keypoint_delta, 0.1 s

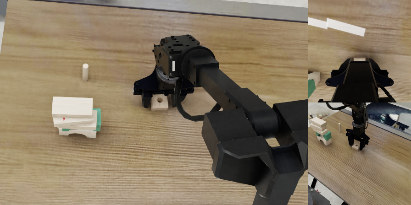R 119 691 328, 0 100 -1, 99 0 10, 44. Camera 710, 14 90 42, 99 -15 0

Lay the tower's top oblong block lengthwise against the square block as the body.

R497472498495500510504500513
